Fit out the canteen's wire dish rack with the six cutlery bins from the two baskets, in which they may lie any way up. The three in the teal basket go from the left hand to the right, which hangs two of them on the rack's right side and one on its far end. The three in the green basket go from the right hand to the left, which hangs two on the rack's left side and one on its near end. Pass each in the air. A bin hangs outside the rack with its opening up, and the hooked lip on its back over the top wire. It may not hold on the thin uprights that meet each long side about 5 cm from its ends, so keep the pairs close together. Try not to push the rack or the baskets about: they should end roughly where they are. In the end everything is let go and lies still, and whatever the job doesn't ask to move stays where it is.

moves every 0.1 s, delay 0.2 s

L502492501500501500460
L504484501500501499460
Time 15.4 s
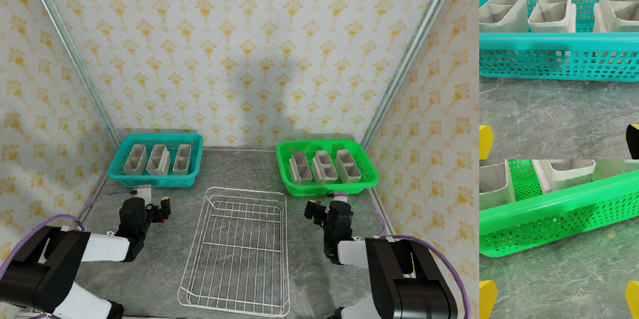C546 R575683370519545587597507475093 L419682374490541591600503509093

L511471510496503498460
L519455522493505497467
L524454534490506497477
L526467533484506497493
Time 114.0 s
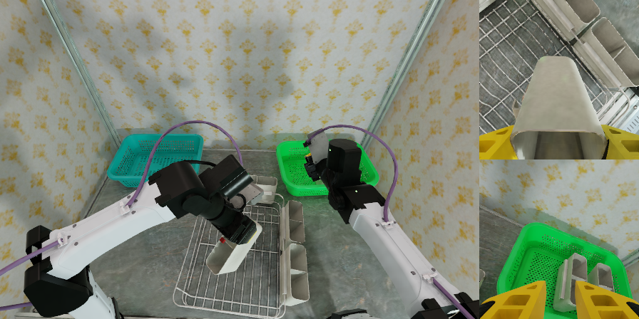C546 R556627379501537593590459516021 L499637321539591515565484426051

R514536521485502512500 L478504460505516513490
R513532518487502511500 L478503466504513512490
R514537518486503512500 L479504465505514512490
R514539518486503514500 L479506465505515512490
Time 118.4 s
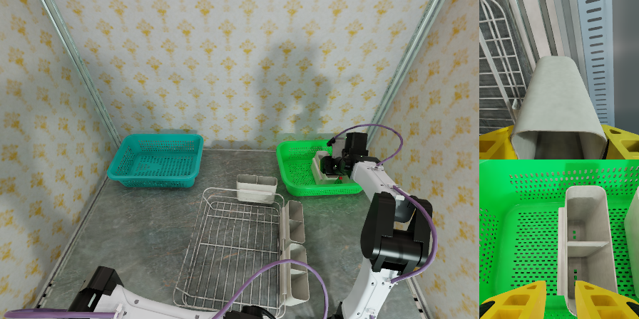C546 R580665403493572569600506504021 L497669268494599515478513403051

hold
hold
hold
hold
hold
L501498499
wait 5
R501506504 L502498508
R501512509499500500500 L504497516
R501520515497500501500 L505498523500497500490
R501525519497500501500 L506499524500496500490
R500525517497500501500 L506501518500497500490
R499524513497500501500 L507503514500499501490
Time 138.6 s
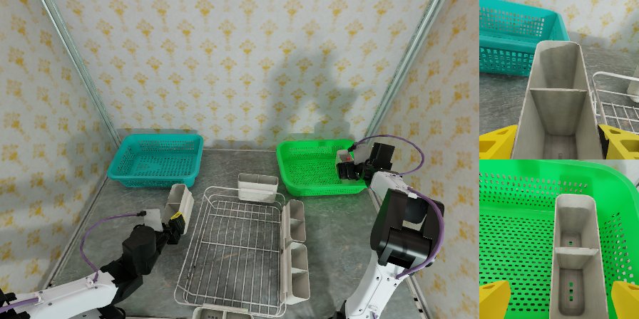C546 R604669405504562579599486506073 L445670352517528594597477489051

R503501500 L497497503503495500490
R502500500 L496496503503495500490
L496496503503495500490
L496496503503495500490
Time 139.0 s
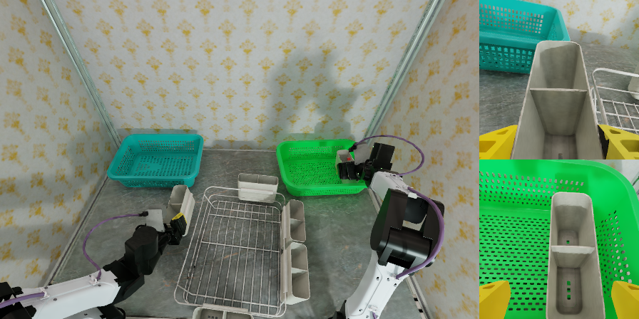C546 R605670405505562578599486505073 L446671352517529594597477489051

L496496503503495500490
L496496503503496500490
L496496503502497500490
L498497502
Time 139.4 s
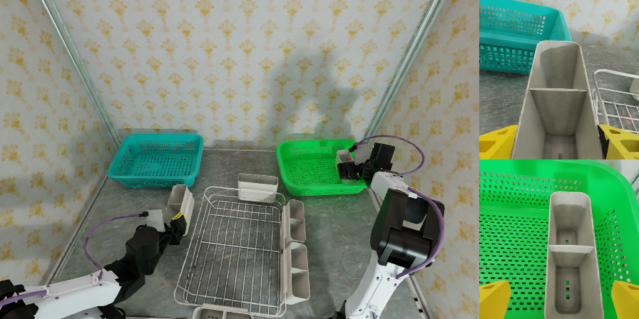C546 R605670405506562578599485504073 L446671352515528595597478491051

L499499501
hold
hold
hold
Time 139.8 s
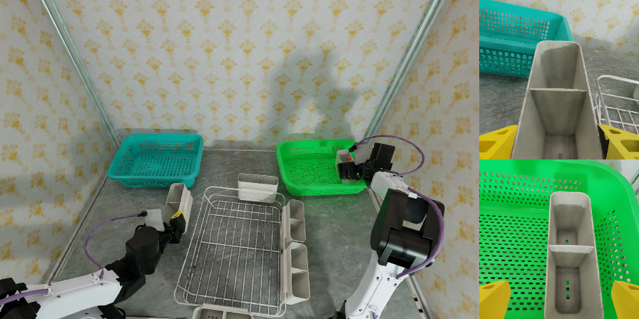C546 R605670405506562578599485504073 L445670353513526596597477493051

R504505508 L509499500500503502490
R507510515 L517499501500506504490
R509517520499500501500 L522498501500508504490
R509520520 L523495502500507503490
R506512513 L517491503502505502490
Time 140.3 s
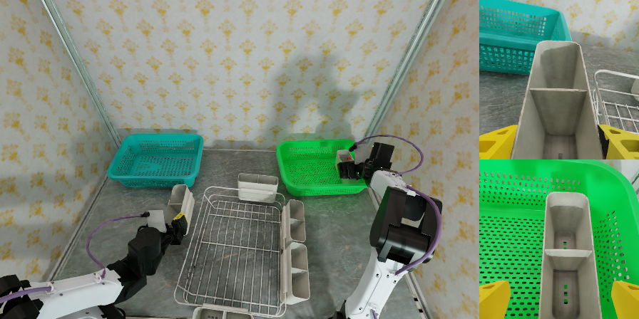C546 R607672407506562578599486504073 L447672352515528595597479491051

R503509509500500500500 L515493503501505502490
R502507509500500500500 L511497503500504503490
R501503509 L511500503499503503490
R500503505 L511503503498503502490
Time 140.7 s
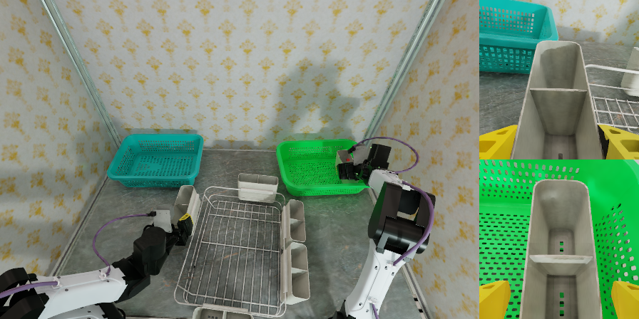C546 R609678411506564576599487504073 L451672352519529594597480487051

R499501502 L509505503498503503490
R499499502 L507506503498502503490
R499499502 L507502503499502502490
R498499502 L508500503499502501490
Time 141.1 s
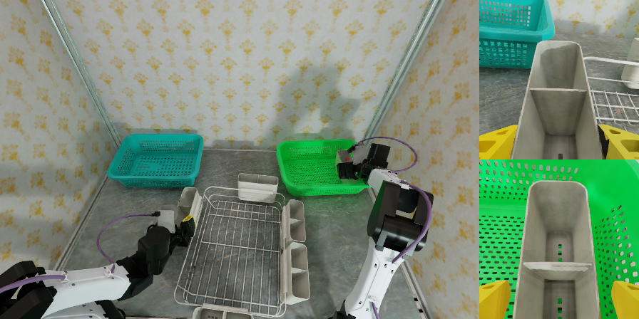C546 R610679412506564576599487504073 L453675352519533593597482486051

R499499501 L508499504500502501490
R499499501 L507498503
L506500503499502501490
L506502502499502502490
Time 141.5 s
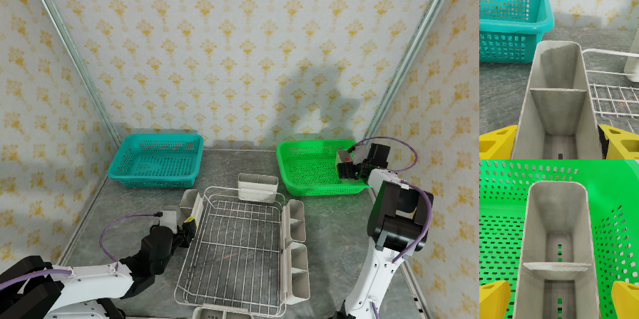C546 R610679413506564576599487504073 L453677353519535592598484486051

L506503502498502502490
L505503502498502502490
L504502501498502502490
L504502501498502502490
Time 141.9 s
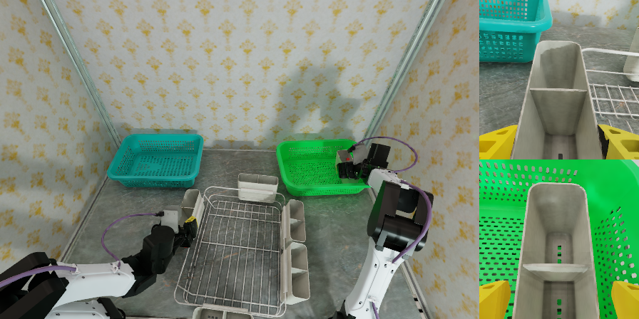C546 R610679413506564577599487504073 L454677353519535592598484486051

L504502501498502502490
L504502501499502502490
L503502500
L503502500
L502502499
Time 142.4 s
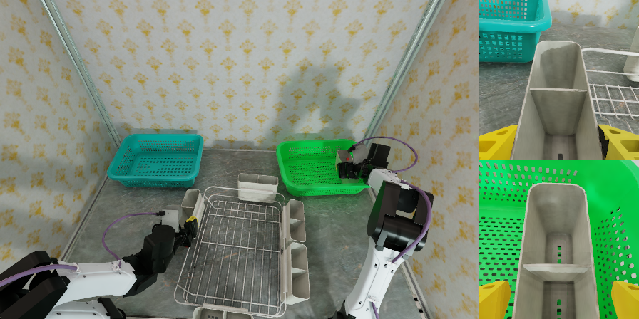C546 R610679413506564577599487504073 L454677353519535592598484486051

L502502499
L502502499
L501502499
L501502499
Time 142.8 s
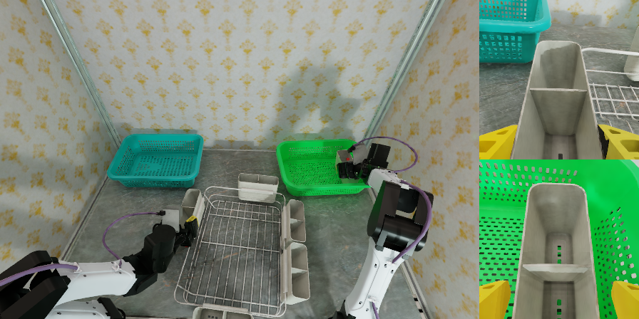C546 R610679413506564577599487504073 L454677353519535592598485485051

L501502499
L501502499
L501502499
L501502499
L501502499
L501502499
L501502499
L501502499
hold
L501502499
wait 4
R500500500500500500460 L501501499499500500528
R500500500500500500460 L501501499499500500528
R500500500500500500460 L500501499499500500524
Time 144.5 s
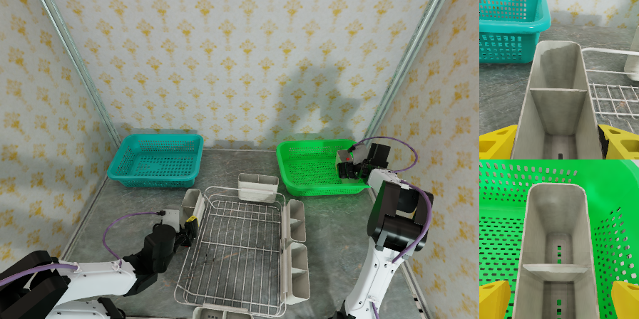C546 R610679413506564577599487504064 L455677353519535591598486485053

R499500500500499500460 L496497502
R499500500500499500460 L496495503501497499500
R499500500500499500460 L496495503502497499500
R499495500 L495487500504497497500
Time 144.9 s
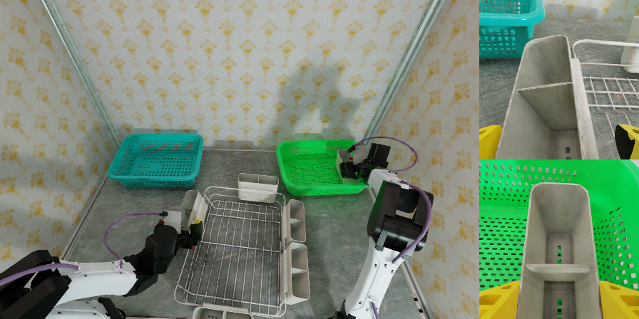C546 R610679413506564577599487504051 L456679352521538590598486483078

R499489499502499500490 L494480497506498495500
R499479499504499499490 L492468493510499491500
R498469498506499498490 L490461489513499489500
R497454498509499497490 L491470489508499491500
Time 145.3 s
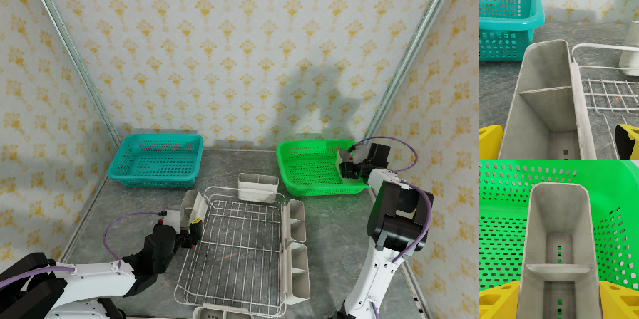C546 R610679413506564577599487504051 L456676352522535591597485482078

R497440498512499496490 L494480492503499493500
R497421496515499495490 L503482496496499493500
R497409494518500494490 L511476500493500491500
R497427494514500495490 L511477501494500491500
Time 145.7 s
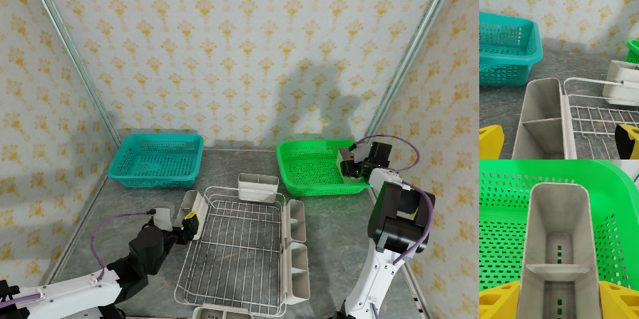C546 R610674413507561579599485503051 L454665351525524594595477480078

R496435493513499495490 L510482501492500492500
R496442492512499495490 L509493500488500494500
R495438492513499494490 L513490501487501494500
R495443492512499494490 L510492500490500494500
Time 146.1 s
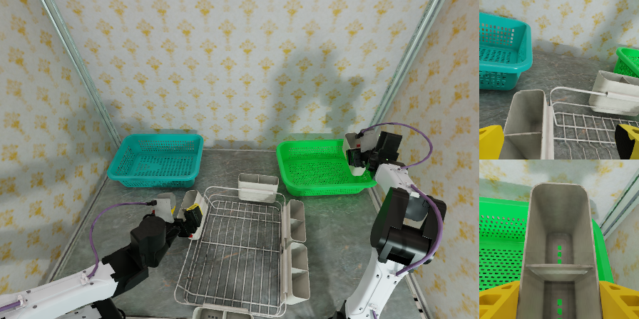C546 R609657412509552585598481501051 L458656352527527592594470481078

R485446485512498492490 L511496500488500495512
R475452479512496490490 L512500501486500496512
R469456477512495489490 L514496502486500495507
R465459476512494488490 L514492502486500494500
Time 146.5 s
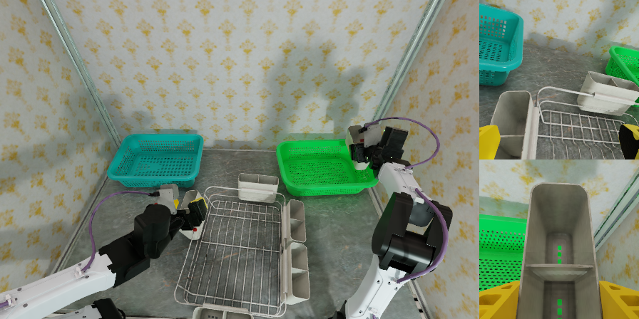C546 R608648409510546588597478500051 L462651353530534589592464483086

R465463475512494488490 L514493501485500494500
R464469472511494489490 L514494502484499495500
R463472471510495489490 L514494502484499495500
R463473471511495490490 L513495501484499495500
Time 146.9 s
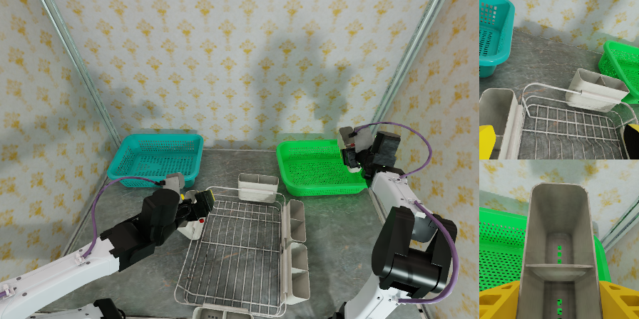C546 R596645402507542590596471506051 L468646354532543584590458487090

R464473471511495490490 L513495500484499495500
R477473480511497492490 L508500499488499496500
R477473482511498493490 L508500499488499496500
R474475480511498494490 L508499500487499496500
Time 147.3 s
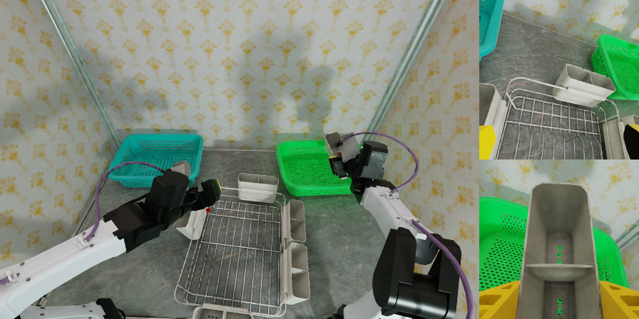C546 R584645394504540591593466511051 L473640356535551578588452492090

R466478474510497494490 L512493503486499495500
R475476480510498495490 L507495502489498496500
R476475481510498496490 L506496501489498497500
R475477480510499496490 L507498501487498497500
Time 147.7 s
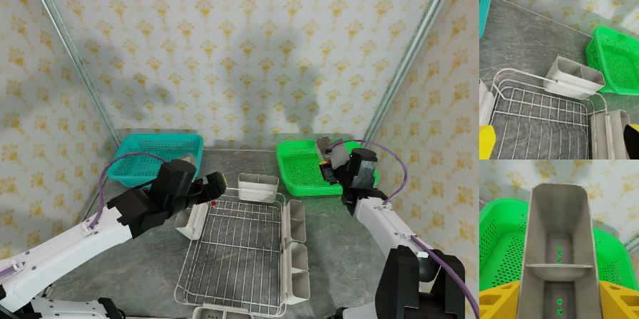C546 R574644388501538593591462514051 L478637356538558572586449495090

R466481475510498496490 L510494504486498496500
R475480481510499497490 L506497502489498497500
R478479483510500498490 L505498501488498497500
R477479482510501498490 L505498502486498497500
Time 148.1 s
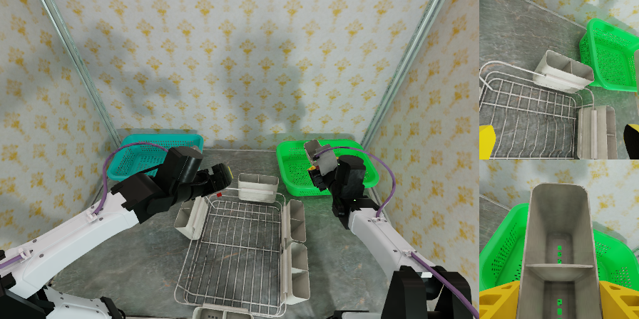C546 R563644382498536593589459518051 L482632357541563566584446499090

R468482477510500498490 L509493506485498496500
R476480482510500500490 L504498504488497497500
R479480484510501501490 L503502502488497498500
R478481484510502501490 L504503501486497498500
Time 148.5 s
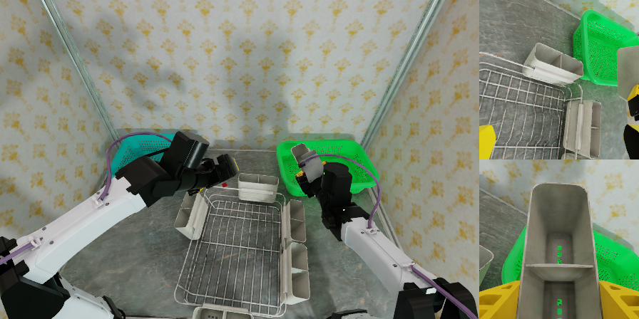C546 R553644377495533594587455521051 L486628358544567560582443504090

R469482479510501501490 L508497505485497497500
R477481484509501502490 L504500505488497498500
R481481485509503503490 L502506503488497499500
R480481485509504503490 L502511503488498500500
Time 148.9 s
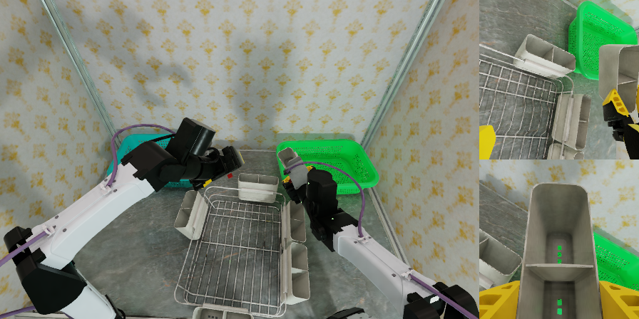C546 R542645373492531595585453523051 L490624359547571553580441509090

R470483480510502503490 L506509506487498500500
R479483485509502503490 L503509506490497500500
R482484486508503504490 L501512505490497501500
R480485486508503504490 L500515504491497502500
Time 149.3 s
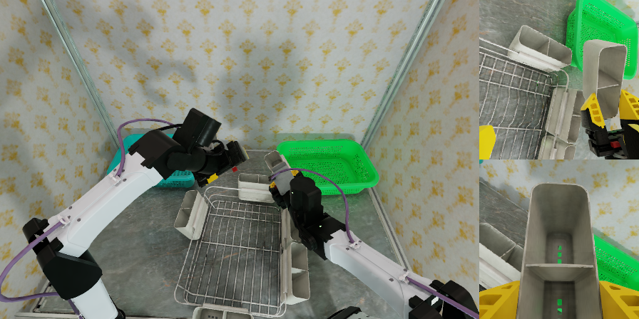C546 R531644369489528595584451524051 L493623361548574547579441513090

R470488483508502504490 L502514507491497501500
R479490488507502504490 L500514507492497501500
R483494490506503503490 L497511507495496501500
R485493491505504503490 L495507507498496501500
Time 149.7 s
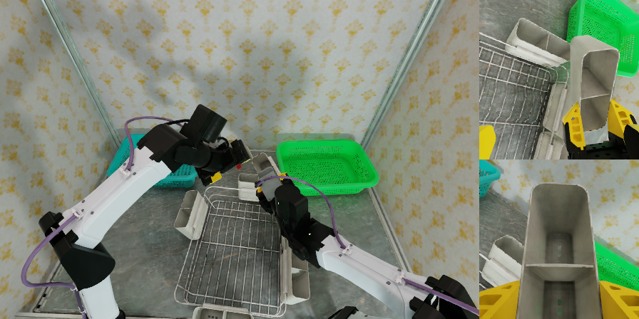C546 R521643364486524596583450524051 L496624361548577542580442516090

R482494490505503503490 L495504508500496501500
R481494490505502503490 L496503509500496501500
R491490495505503504490 L496503509500496501500
R494488496505503504490 L496503508500496501500
